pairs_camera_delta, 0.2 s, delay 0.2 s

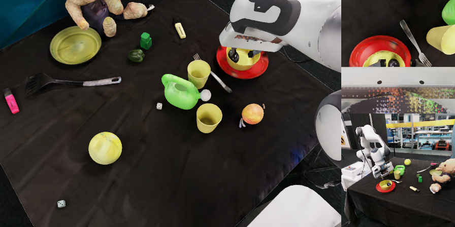R 236 -198 845, -24 47 85, -97 -3 -25, 52. Camera 761, 1 -46 -89

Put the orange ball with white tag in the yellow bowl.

position x=+12 y=+70 z=-50 rotation rx=-0.8 ry=+9.9 rz=+4.6 grip=+28
